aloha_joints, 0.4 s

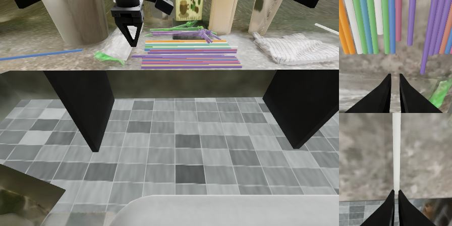R joints -102 45 -96 -43 33 63 -68, 465 -526 27, 5 -24 -97, 20 -95 24, 4. L joints -111 32 -91 -70 30 27 -83, 535 159 28, -1 1 -100, -100 -3 1, 10. Torso joints 280. Base. Camera 63 59 225, 70 0 -72, 0 -100 0
[-1.936, 0.563, -1.584, -1.227, 0.518, 0.470, -1.446, 0.11, -1.787, 0.791, -1.680, -0.749, 0.577, 1.107, -1.191, 0.05, 0.280, 0.000, 0.000, 0.000]

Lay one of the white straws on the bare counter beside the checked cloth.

[-1.936, 0.563, -1.584, -1.227, 0.519, 0.470, -1.441, 0.13, -1.772, 0.806, -1.673, -0.773, 0.602, 1.111, -1.153, 0.03, 0.280, 0.000, 0.000, 0.000]
